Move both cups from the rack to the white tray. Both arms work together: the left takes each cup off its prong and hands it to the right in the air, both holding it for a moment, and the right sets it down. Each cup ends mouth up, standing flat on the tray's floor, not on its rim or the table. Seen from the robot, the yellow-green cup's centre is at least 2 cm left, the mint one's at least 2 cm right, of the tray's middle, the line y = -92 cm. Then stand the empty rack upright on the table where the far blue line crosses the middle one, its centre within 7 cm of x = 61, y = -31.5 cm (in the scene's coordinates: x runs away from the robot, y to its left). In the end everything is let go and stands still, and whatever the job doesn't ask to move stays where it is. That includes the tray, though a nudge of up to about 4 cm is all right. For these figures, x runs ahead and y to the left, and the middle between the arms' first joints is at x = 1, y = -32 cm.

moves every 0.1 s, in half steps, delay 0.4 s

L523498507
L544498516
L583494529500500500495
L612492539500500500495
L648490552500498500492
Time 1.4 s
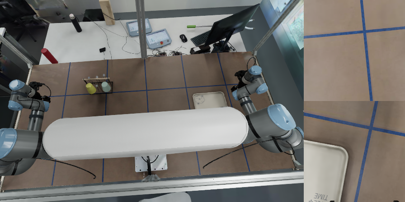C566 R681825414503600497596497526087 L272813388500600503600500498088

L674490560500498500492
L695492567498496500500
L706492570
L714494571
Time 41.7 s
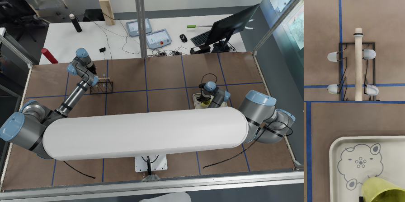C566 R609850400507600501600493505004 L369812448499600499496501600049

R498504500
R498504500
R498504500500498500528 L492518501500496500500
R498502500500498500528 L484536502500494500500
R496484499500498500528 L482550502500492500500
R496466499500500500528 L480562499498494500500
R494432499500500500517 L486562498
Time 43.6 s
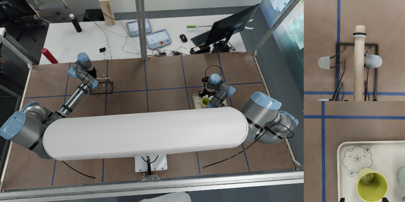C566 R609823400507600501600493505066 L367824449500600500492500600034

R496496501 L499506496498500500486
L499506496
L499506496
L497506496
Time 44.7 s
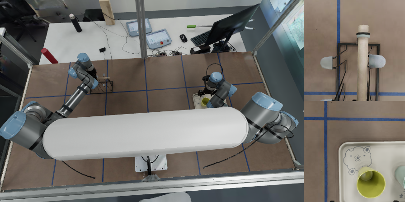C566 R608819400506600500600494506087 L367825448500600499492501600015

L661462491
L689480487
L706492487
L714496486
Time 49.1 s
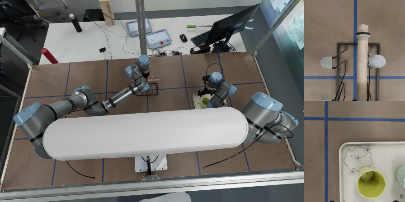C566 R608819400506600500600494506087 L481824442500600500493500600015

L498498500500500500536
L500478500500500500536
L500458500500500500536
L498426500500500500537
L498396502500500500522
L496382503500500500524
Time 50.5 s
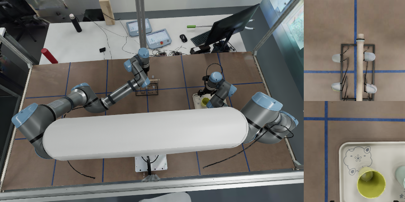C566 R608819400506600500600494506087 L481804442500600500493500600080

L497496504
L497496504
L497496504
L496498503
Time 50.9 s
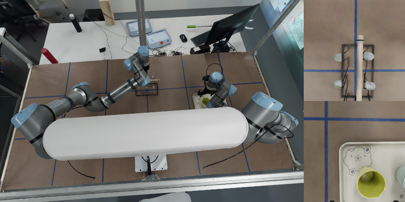C566 R608819400506600500600494506087 L481800442500600500493500600088

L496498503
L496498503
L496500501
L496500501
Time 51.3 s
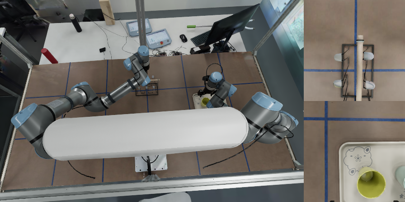C566 R608819400506600500600494506087 L481800442500600500493500600088

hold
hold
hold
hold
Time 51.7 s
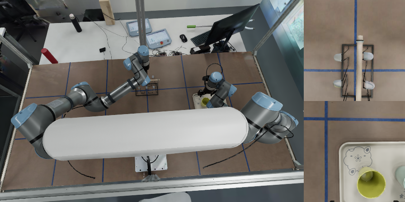C566 R608819400506600500600494506087 L481799442500600500493500600088

hold
hold
hold
hold
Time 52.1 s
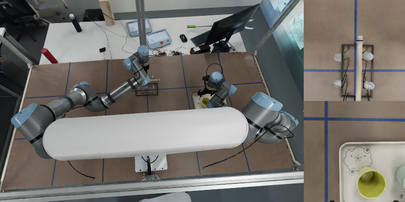C566 R608819400506600500600494506087 L481799442500600500492500600088

done
